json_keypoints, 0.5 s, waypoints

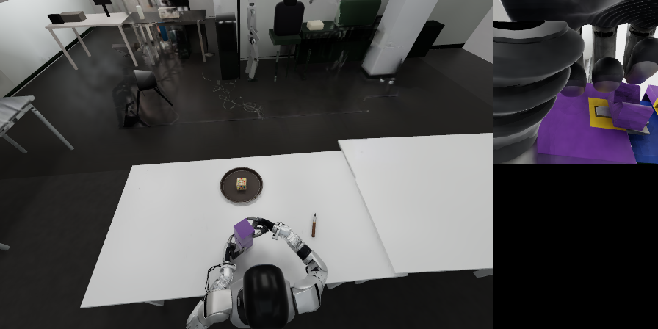R 275 24 180, -50 87 0, -87 -50 -4, 68, tips -13 -63 135, -13 -146 129, 4 -79 86, 19 -84 84, 33 -87 74. L 260 74 61, 50 -83 -26, 86 52 0, 69, tips -18 58 138, -20 142 132, -1 79 85, 14 83 83, 28 83 77. Camera -73 42 1062, 64 -2 -77, -6 -100 -2
{"right": {"points": [335.2, -79.8, 179.0, 313.6, 46.2, 181.3, 237.3, 2.4, 177.9], "thumb": [-12.9, -62.7, 134.5], "index": [-13.4, -145.9, 129.2], "middle": [3.8, -79.4, 85.9], "ring": [18.6, -83.6, 83.7], "little": [33.3, -87.4, 73.7]}, "left": {"points": [199.7, 172.9, 92.1, 298.1, 97.0, 61.5, 221.8, 50.7, 61.2], "thumb": [-18.1, 58.3, 137.8], "index": [-20.1, 142.5, 131.7], "middle": [-1.0, 79.2, 85.1], "ring": [13.9, 82.6, 83.2], "little": [28.3, 82.8, 76.7]}}

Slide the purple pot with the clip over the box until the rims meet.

{"right": {"points": [341.8, -77.1, 171.9, 301.7, 38.2, 173.8, 262.7, 15.9, 172.6], "thumb": [-13.0, -62.4, 134.5], "index": [-13.3, -145.7, 129.3], "middle": [3.8, -79.4, 86.0], "ring": [18.6, -83.6, 83.9]}, "left": {"points": [199.9, 173.1, 92.1, 279.9, 86.0, 61.4, 240.0, 61.8, 61.2], "thumb": [-18.6, 57.7, 137.8], "index": [-20.0, 142.1, 131.8]}}
